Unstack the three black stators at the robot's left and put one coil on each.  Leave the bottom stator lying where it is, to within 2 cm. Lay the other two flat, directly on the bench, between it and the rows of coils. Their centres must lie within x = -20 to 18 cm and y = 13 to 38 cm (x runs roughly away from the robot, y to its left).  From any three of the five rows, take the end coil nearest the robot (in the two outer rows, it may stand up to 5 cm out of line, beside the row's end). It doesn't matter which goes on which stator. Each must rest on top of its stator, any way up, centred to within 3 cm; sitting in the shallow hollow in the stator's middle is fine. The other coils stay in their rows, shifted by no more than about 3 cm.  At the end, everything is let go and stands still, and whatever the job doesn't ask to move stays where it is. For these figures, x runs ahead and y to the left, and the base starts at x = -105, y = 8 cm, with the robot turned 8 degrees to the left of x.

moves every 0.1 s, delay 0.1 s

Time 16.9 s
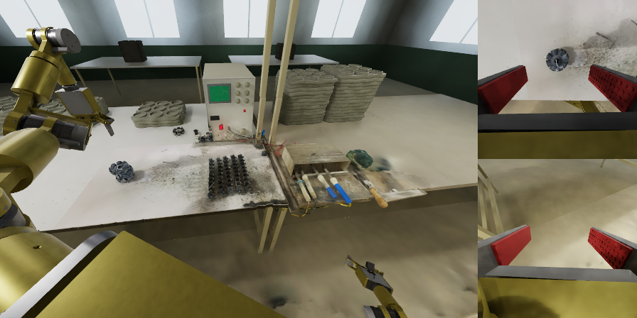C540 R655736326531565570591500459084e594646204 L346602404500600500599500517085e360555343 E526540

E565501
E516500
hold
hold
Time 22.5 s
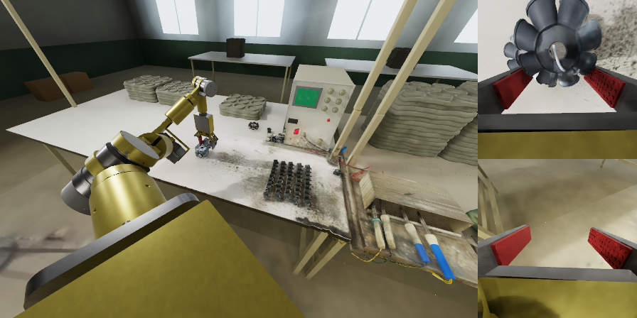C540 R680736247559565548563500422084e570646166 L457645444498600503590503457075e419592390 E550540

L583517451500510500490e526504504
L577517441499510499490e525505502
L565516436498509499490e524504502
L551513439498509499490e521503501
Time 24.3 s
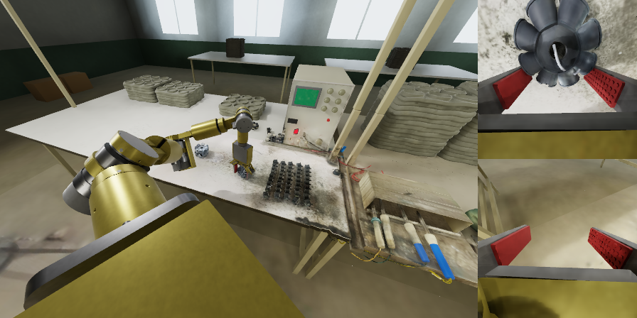C540 R680736247559565548563500422084e570646166 L504662405500600499580499440075e434597390 E550540

L499505500
L499504500
L500502500500500501514
L500500500500500501509
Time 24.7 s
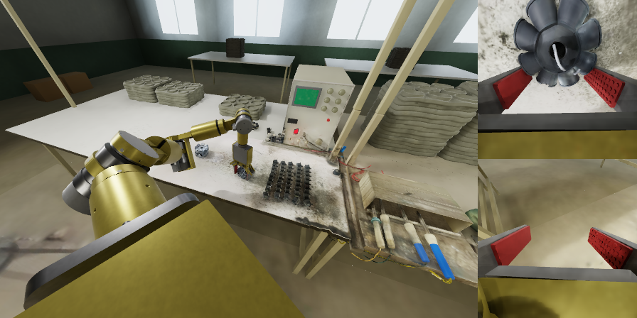C540 R680736247559565548563500422084e570646166 L504664405500600500580499440075e434598390 E550540

L500500500500500500508
L500500500500500500506
hold
hold
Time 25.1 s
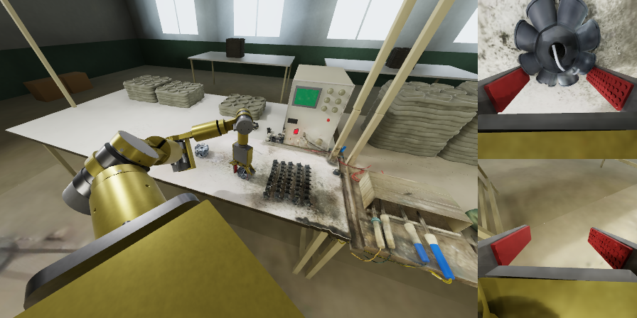C540 R680736247559565548563500422084e570646166 L504664405500600500580500440081e434598390 E550540

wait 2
L499494498
L498488497
L498486497
L498486497
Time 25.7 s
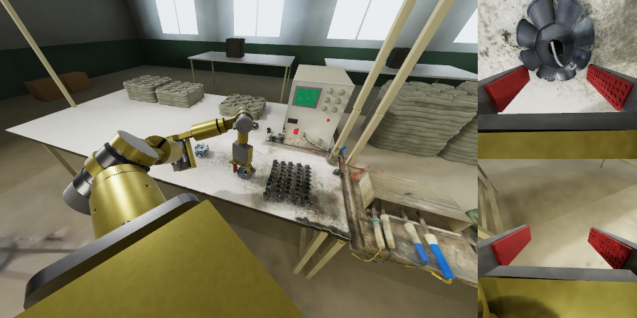C540 R680736247559565548563500422084e570646166 L504661404500600500579500439081e434597390 E550540

L498486497
L498486497
L498486497
L499491499
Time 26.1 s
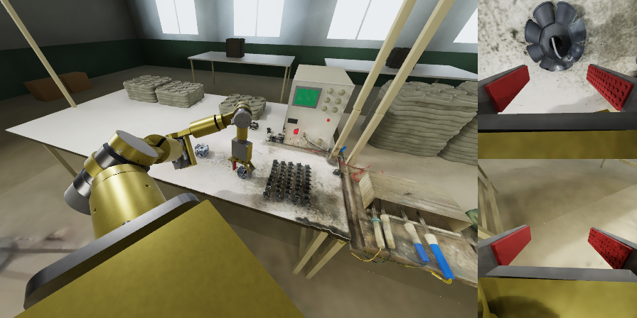C540 R680736247559565548563500422084e570646166 L503656402500600500579500439081e434595391 E550540

L500497500
hold
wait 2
L497499506e498500500
L486497522501498500500e492500499
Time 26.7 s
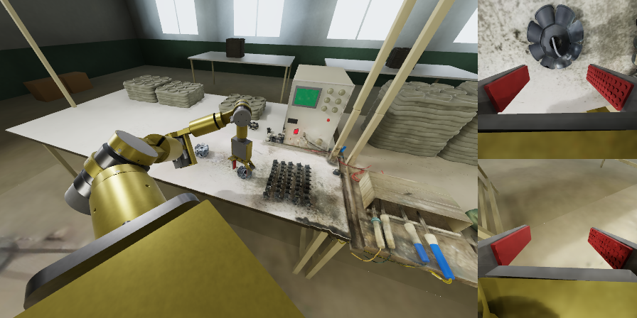C540 R680736247559565548563500422084e570646166 L502654403500600500579500439081e433594391 E550540

L471494541502494500500e484499499
L456492555502492501500e478498498
L441489561501491501500e475498497
L428487559501491501500e472498495
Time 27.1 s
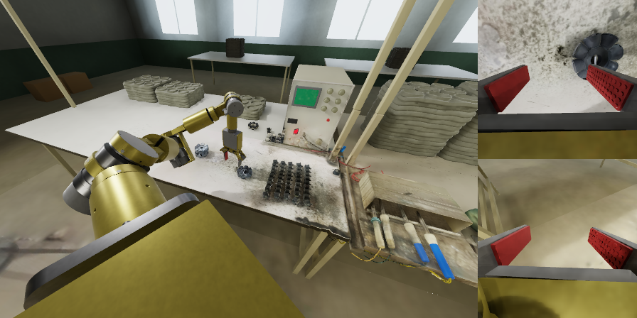C540 R680736247559565548563500422084e570646166 L488651421500600502584501446081e427594391 E550540

L420487552500491501500e471497495
L418487541499491500500e473496494
L423487530499492499500e475496494
L435489520499494498500e480496494
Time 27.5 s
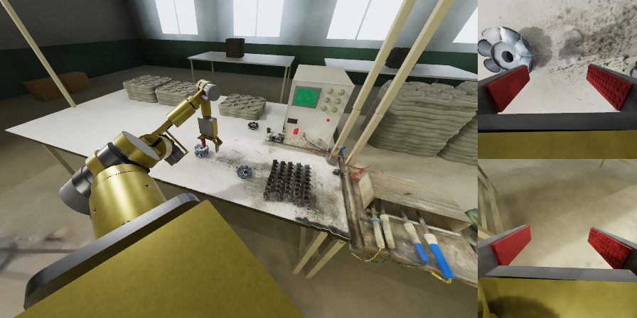C540 R680736247559565548563500422084e570646166 L455645442499600502590502456081e416593389 E550540

L450491511499495498500e485496496
L470495505499497499500e492497498
L489498502e498498500
hold
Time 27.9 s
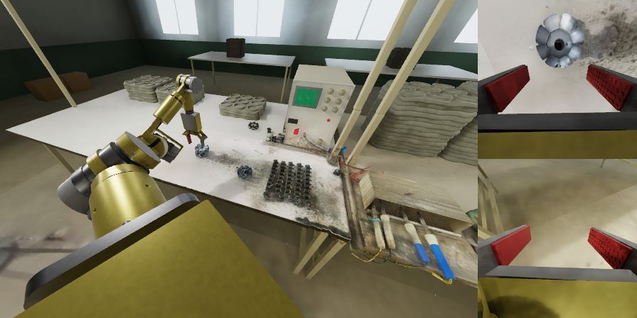C540 R680736247559565548563500422084e570646166 L437643446501600500592499461081e410592387 E550540

hold
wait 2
L501506499500501500500
L502512499500502500500
L502513498500503501500
